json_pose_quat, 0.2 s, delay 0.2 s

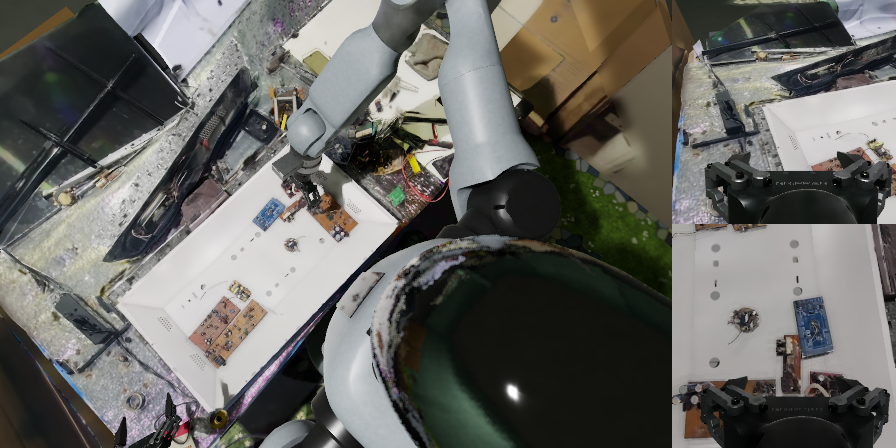R 379 -128 102, 5 27 -96, 99 -16 1, 102. L 292 459 223, 74 -31 -60, -38 -93 1, 102. Camera 101 35 1076, 14 -17 -97, -78 -63 0
{"right": {"position": [0.379, -0.128, 0.102], "rotation": [0.088, -0.753, -0.643, -0.109], "gripper": 0.102}, "left": {"position": [0.292, 0.459, 0.223], "rotation": [0.090, 0.879, -0.171, 0.436], "gripper": 0.102}}

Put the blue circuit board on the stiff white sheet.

{"right": {"position": [0.372, -0.122, 0.095], "rotation": [0.087, -0.749, -0.649, -0.101]}}
